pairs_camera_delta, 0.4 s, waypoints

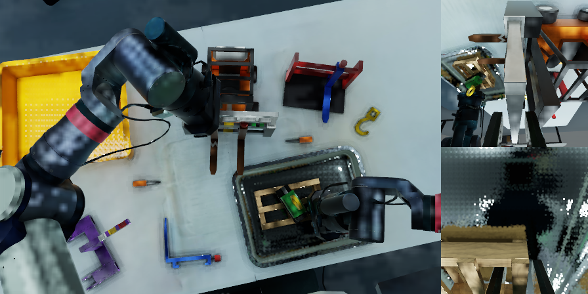R 243 179 956, -19 24 95, 20 96 -21, 29. L -10 -70 760, 43 20 88, 4 -98 21, 24. Camera 992, 0 -21 -98

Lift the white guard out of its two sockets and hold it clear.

R: position x=+0 y=-1 z=+0 rotation rx=+0.1 ry=+0.0 rz=+0.0 grip=+1 | L: position x=+0 y=-1 z=+0 rotation rx=+0.0 ry=-0.4 rz=+0.1 grip=-24
